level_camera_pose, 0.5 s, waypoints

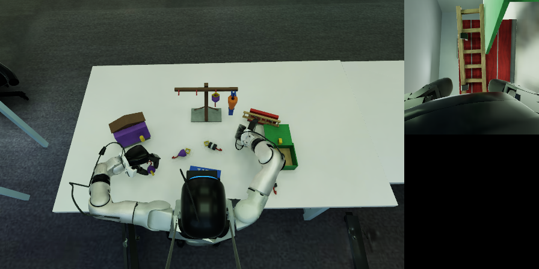R 221 924 555, 55 0 84, -1 100 1, 44, tips -30 59 130, -31 112 124, -56 44 53. L -223 919 336, 38 86 -34, 85 -17 50, 30, tips 24 64 122, 29 105 124, 53 41 49. Camera 995, -2 88 48, 100 2 0
R555731389555500584499600501044t500500500i500500500m500500500 L444730334538586466585483550030t500500500i500500500m500500500

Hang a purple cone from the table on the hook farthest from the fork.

R555731389555500584499600501049i500499500 L454717346578555470547480586016
